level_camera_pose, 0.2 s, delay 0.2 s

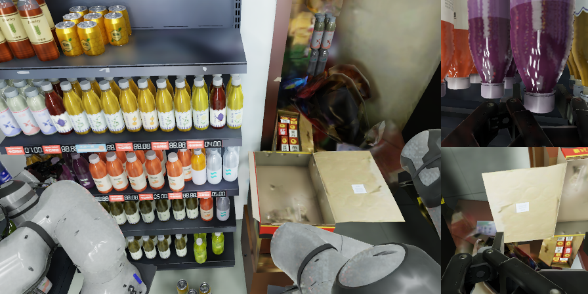R 538 620 521, 6 88 47, -99 0 12, 89. L -654 835 826, 21 22 95, -98 0 21, 43. Camera 1022, 0 68 74, 100 0 0
R635655380506588547401500512089 L337709457521522595402500521043

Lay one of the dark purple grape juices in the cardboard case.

L337709455521521596402500521077
